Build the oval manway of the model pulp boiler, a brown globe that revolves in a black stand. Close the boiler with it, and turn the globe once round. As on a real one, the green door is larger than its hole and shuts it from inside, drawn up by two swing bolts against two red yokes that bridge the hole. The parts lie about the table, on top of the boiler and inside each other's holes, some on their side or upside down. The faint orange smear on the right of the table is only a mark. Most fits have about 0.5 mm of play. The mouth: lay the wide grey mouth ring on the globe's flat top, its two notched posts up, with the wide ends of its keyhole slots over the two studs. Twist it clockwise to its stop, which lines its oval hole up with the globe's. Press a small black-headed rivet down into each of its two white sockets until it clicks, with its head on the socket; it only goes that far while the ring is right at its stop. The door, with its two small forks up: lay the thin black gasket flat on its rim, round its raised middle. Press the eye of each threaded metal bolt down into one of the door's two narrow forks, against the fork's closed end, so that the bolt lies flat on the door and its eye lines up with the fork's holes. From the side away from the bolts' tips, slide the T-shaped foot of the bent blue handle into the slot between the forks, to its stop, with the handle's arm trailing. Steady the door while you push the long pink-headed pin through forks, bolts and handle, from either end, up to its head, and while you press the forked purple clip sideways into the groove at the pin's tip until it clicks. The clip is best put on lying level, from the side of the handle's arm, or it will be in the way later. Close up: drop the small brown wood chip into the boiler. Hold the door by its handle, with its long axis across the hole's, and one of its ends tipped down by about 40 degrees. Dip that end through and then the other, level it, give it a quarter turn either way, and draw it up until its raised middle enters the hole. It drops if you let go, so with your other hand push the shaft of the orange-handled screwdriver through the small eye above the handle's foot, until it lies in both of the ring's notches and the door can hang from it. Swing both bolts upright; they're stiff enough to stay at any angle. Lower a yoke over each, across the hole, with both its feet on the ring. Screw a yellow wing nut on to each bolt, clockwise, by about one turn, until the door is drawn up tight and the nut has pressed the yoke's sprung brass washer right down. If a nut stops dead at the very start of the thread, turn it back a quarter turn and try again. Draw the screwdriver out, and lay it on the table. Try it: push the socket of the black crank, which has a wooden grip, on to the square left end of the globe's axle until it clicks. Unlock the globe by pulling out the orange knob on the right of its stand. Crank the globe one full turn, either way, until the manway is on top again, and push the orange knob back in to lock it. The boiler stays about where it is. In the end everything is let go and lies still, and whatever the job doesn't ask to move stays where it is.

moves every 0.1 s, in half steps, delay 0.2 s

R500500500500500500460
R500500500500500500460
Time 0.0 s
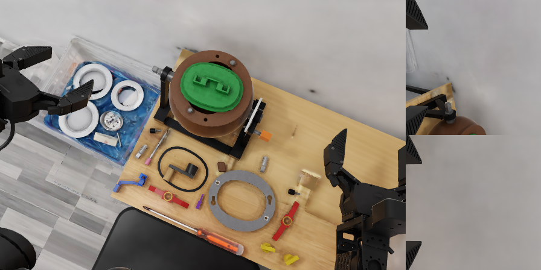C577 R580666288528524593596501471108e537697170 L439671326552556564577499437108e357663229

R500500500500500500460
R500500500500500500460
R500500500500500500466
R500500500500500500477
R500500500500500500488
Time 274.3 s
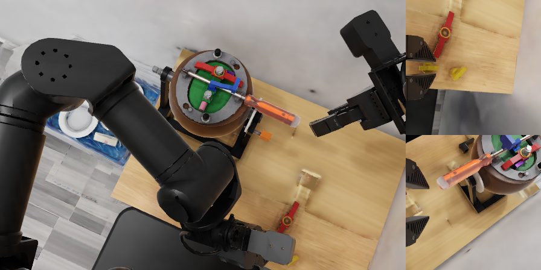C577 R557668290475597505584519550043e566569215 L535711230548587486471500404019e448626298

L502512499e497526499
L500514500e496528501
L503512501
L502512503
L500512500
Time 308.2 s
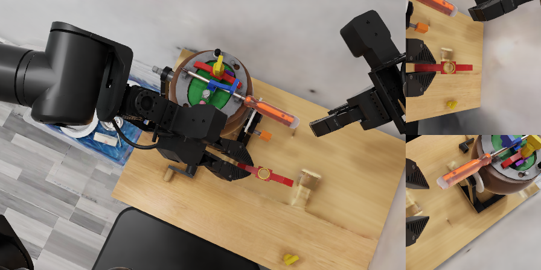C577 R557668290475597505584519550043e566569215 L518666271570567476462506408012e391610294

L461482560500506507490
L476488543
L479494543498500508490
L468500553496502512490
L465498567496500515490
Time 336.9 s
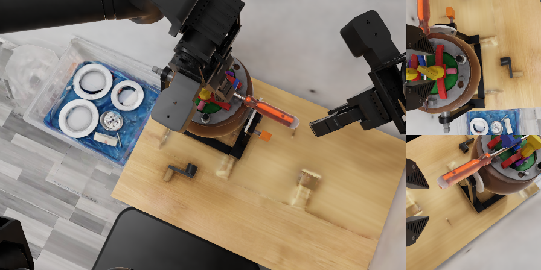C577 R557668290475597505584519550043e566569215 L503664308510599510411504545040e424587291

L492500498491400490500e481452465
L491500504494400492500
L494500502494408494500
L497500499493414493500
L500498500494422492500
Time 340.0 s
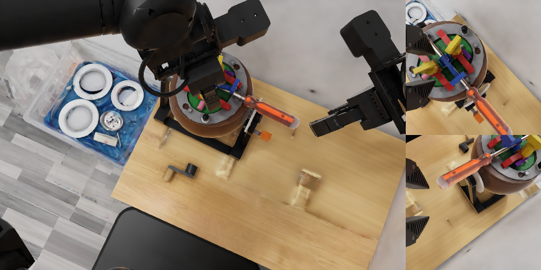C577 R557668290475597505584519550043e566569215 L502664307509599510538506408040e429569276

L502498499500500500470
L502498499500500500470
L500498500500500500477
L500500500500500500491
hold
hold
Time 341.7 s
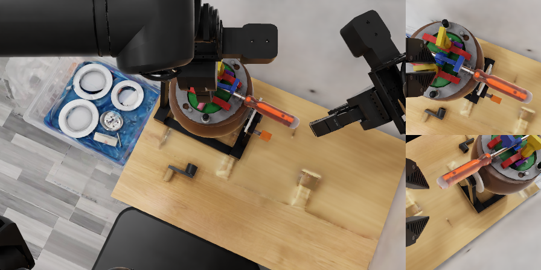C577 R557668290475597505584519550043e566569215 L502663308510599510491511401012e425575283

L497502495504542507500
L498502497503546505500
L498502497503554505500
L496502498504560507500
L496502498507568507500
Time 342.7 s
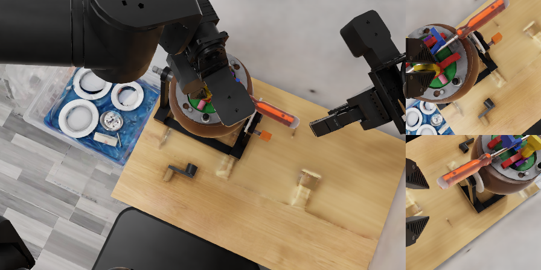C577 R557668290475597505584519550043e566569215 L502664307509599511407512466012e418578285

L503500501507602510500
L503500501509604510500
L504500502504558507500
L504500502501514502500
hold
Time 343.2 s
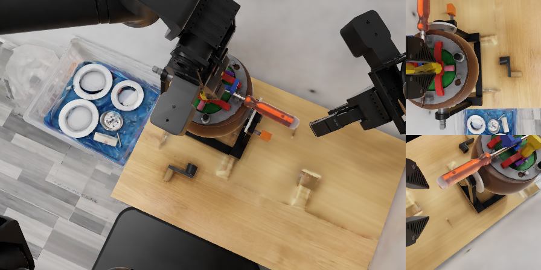C577 R557668290475597505584519550043e566569215 L502664308509599511415502552016e423584290

hold
hold
hold
L503500501499500498534
L503498501499500498534
L502498499500500500527
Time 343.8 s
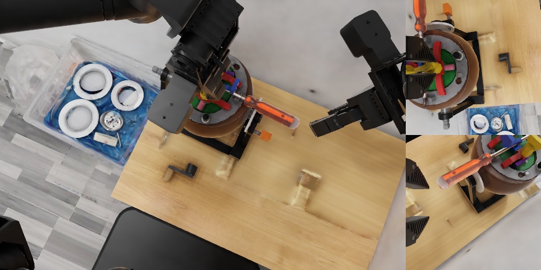C577 R557668290475597505584519550043e566569215 L502664308508599511416501555017e425585290

L502498499500500500511
hold
hold
L502474499
L502448499
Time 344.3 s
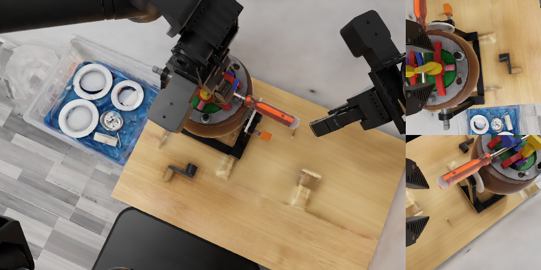C577 R557668290475597505584519550043e566569215 L502664308509599510416502555049e424585290

L504460502498456494500
L502486503493412490500
L489502502492400491500
L490502499492400491500
L493500497493404493500e491452458
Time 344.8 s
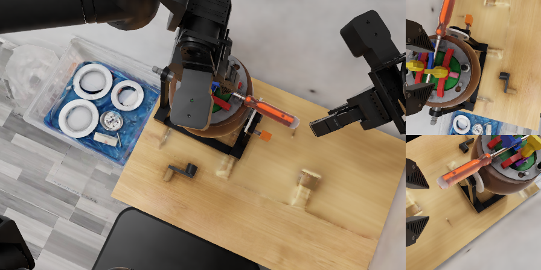C577 R557668290475597505584519550043e566569215 L503658308510599509402508516049e421579286

L493500500493406493500e507454457
L493498504496412493500
L493498504496418493500
L497498499496428493500
L500498500497434495500
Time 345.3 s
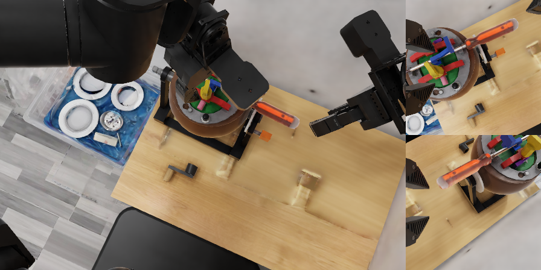C577 R557668290475597505584519550043e566569215 L502658307510599509426513434049e419570278

L521470464490464482500
L541444429488494467500
L548432414487502463500
L548436410485504464500
L546434411487504463500
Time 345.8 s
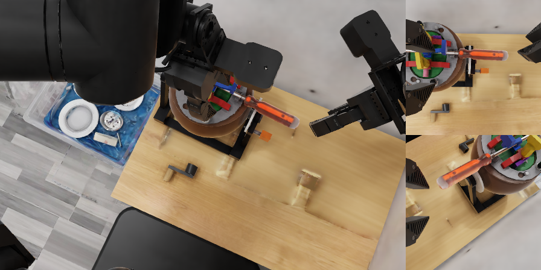C577 R557668290475597505584519550043e566569215 L507651298523597504457514411049e416568276

L545434412487502463500
L545436409487502463500
L545438412487502463500
L540462423486496468500
L536484432485492471500
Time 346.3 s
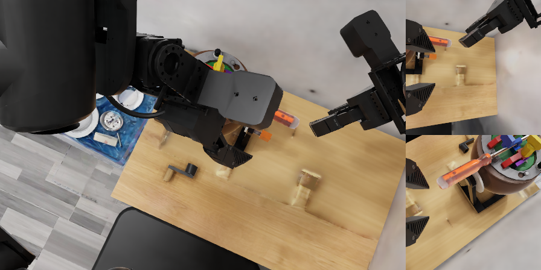C577 R557668290475597505584519550043e566569215 L520635275554583491461516409049e404571275

L524500453490494482500
L512534478491488494500
L509560496490480499500
L504580499489478502500
L504578502491480504500
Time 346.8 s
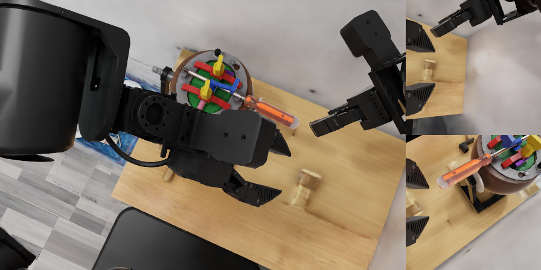C577 R557668290475597505584519550043e566569215 L528634264570571490474513404049e400574277

L499580503492482506500
L500578507492480506500
L498554504493488504500
L498554504493488504500
L504564509493482504500
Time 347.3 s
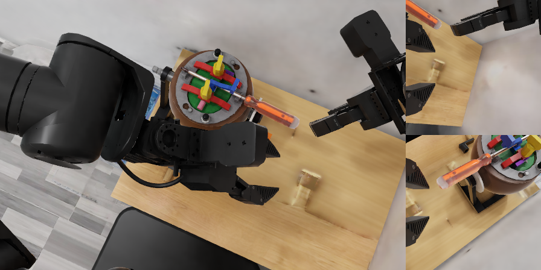C577 R557668290475597505584519550043e566569215 L529652265569572498491505401049e405578283

L499580506491480508500
L498554501493488504500
L498554501495488503500
L501564509493482504500
L497580507490480507500
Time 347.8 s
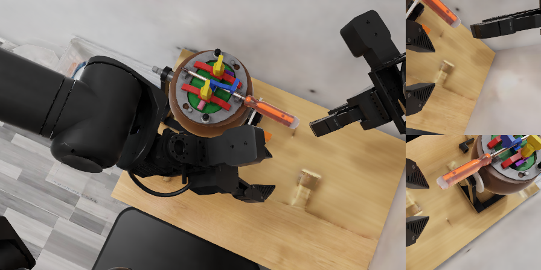C577 R557668290475597505584519550043e566569215 L530666268567574504505500400049e410582287

L498554504493488504500
L498556501493488504500
L503564508495482503500
L499580506492480506500
L498554501493488504500
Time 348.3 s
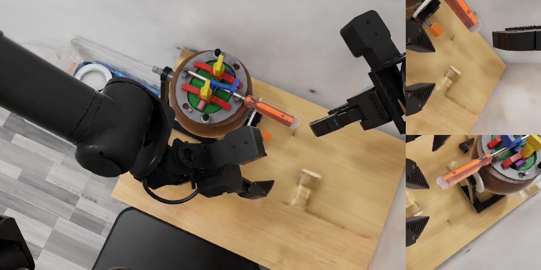C577 R557668290475597505584519550043e566569215 L531681271564576510521496402049e418589292

L499554506493486504500
L503562512493480504500
L498578508492480506500
L498552504493488504500
L487552506494484506500
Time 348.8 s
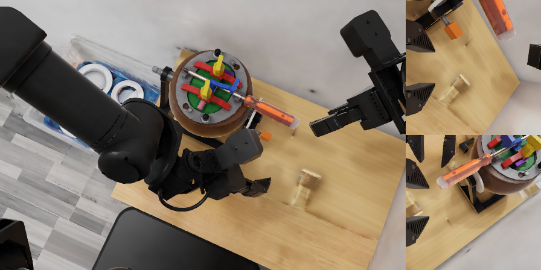C577 R557668290475597505584519550043e566569215 L531695273560579515535491407049e425598297

L483560511494474506500
L478564503493476507500
L457544500493476507500
L437528504494470509500
L443520497494476509500
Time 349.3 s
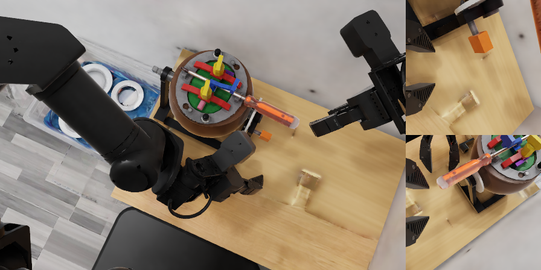C577 R557668290475597505584519550043e566569215 L528710275552582522554489416049e430610300

L445506494496482505500
L434496499497478507500e460516505
L422496495496476508500
L452494494498486504500
L449496493498486504500
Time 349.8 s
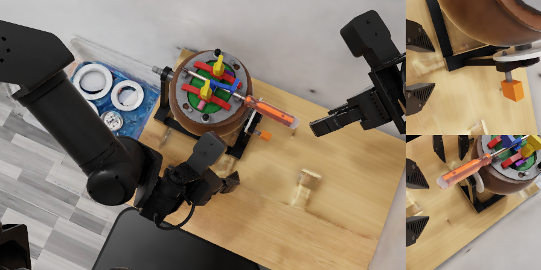C577 R557668290475597505584519550043e566569215 L512712277541586530572491431049e424615301

L438492498499480506500
L433496494496480508500
L449496493496486505500
L460504498498488504500
L468510500499490503500
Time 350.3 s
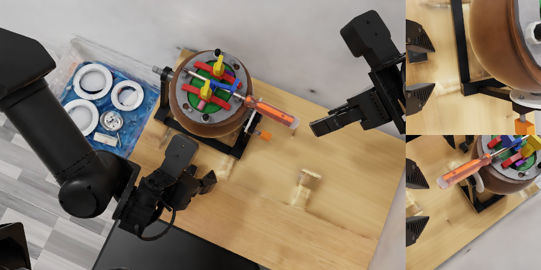C577 R557668290475597505584519550043e566569215 L498711276532588534582493443049e417617301

L472514497499492503500
L475512495498494504500
L481510496498494504500
L484506498
L486506497498496501500
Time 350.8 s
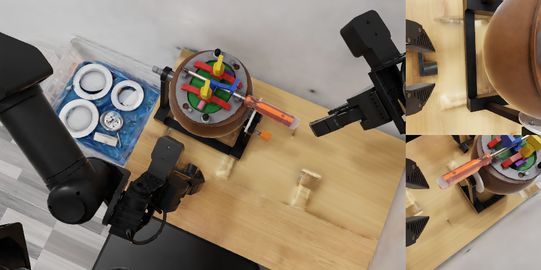C577 R557668290475597505584519550044e566569215 L491712276527589536586494449049e414619301

L486506500
L486506500501496502500e508500502
L487506499e513498501
L493504497
hold
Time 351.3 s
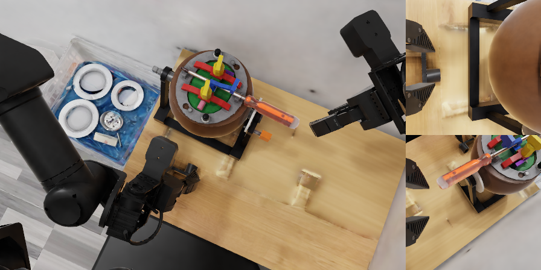C577 R557668290475597505584519550044e566569215 L487714276525590537588495453049e414620302

hold
hold
L501500497498500501529
L499500498498498501529
L502498499500500500523
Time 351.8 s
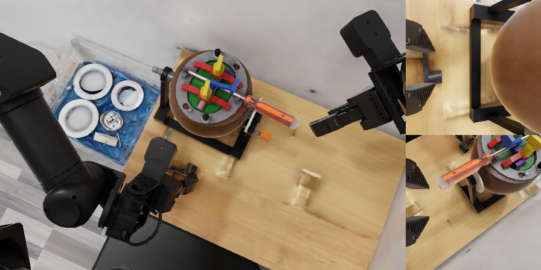C577 R557668290475597505584519550044e566569215 L487714276524590537588496453052e415620302

L502500499500500500509
hold
hold
L499514503e518504502
L499524503500496500500e527512504
